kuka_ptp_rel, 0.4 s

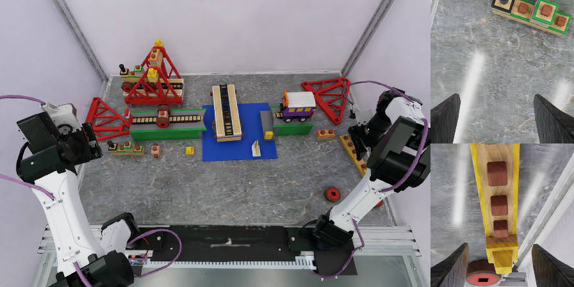R joints -31 113 85 -61 4 -40, 280 -508 63, -2 -6 -100, 18 -98 6, 48. L joints 31 53 62 -55 9 9, 217 407 230, 67 21 -71, 30 -95 -1, 54. Camera -110 4 850, 49 3 -87, 1 -100 -3

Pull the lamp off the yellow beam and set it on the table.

R: PTP_REL {A1 -0.40, A2 0.37, A3 0.44, A4 0.01, A5 -0.56, A6 -0.25}
R: GRIP(47.0)
L: GRIP(55.3)
